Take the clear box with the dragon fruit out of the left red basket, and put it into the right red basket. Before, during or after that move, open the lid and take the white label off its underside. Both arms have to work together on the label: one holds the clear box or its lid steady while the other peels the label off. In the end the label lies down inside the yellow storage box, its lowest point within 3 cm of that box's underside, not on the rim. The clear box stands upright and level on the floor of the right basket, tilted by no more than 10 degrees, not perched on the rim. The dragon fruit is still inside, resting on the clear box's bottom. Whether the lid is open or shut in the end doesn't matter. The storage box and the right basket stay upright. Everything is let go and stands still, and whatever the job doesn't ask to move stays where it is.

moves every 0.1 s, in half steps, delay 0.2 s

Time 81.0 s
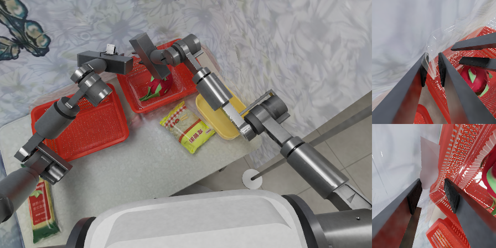C569 R452712403451570552549571449038e549670311 L436704399509570571599503484016e382687293

hold
hold
R500498504500500500490
R497496506500500500490
R495492506500500500487
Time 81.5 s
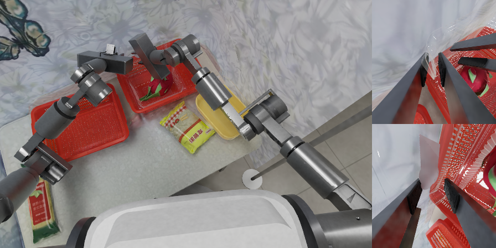C569 R451712403451570552549571449035e549670311 L436704399509570571599503484016e382687293

R495492506500500500489
R498496504500500500487
R500498502500500500489
R500500500500500500486
R500500500500500500487
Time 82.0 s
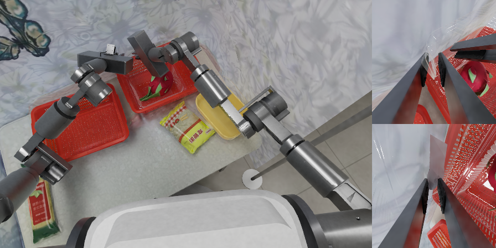C569 R450710405451570552549571450014e548667312 L436705399509570571599503484016e382687293

R502500498500500500488
R505500494500500500488
R505500494500500500488
R505500494
R507500495
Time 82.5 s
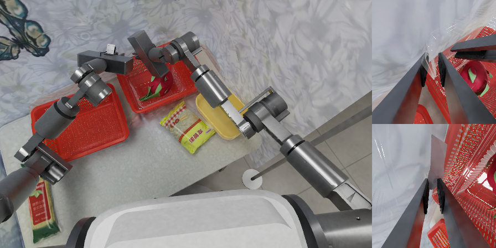C569 R451710404451570552549571450013e548668312 L436704399510570571598504483016e382687293

R507500495
R507502495
R507502493
R504502496
R500502498
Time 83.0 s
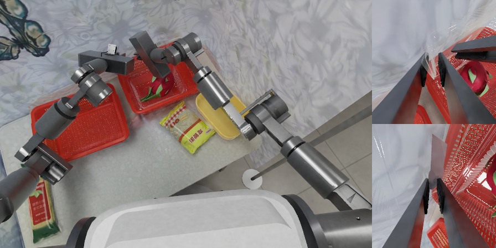C569 R452710403451570552549572450012e549670311 L438704399511570571598503482016e382687293

hold
L496502500
hold
L496500502
L496500502
L496500502
L496500502
L496502500
L496500500
L496500502
L496500502
R506500499 L494500501
R510500501500496500490 L492502499
R510500501 L492500499
R510500499498496500490 L490500501
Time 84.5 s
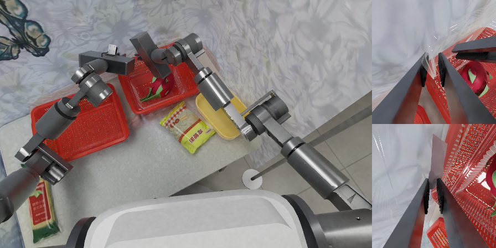C569 R453710403451570552549572450012e550671311 L438704398511570571598503482016e382687293

R510502501 L490502501
R512502501500496500490 L490502501
R512502501 L488500501
R514504502500496498490 L488502501
R514502502 L488502501
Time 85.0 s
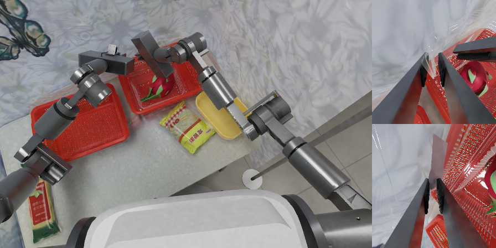C569 R453709402448569549550572452011e552673312 L438704398512569571598502481016e382687293

R516502504500496498490 L490502501
R516504504 L488502501
R518504504500498500490 L488502501
R514506504 L488504501
R512506503 L486502500
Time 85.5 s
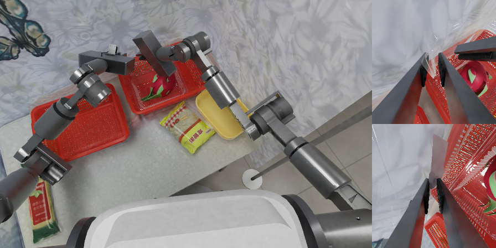C569 R454708402445569547552572454011e554674312 L439703398513569571598501480016e381687293

R512504503 L486502500
R510504503 L486504500
R510506503 L486504500
R509506505 L486502500
R509504505 L488502501
